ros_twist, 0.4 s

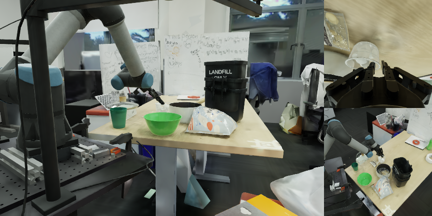R 684 182 63, 51 -45 -73, 62 79 -5, 18. Camera -204 -704 278, 70 69 -20, 70 -71 0

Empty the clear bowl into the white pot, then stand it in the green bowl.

twist: {linear: {x: 0.003, y: 0.000, z: 0.006}, angular: {x: 0.00, y: 0.00, z: 0.00}}
gripper: {position: 0.000}
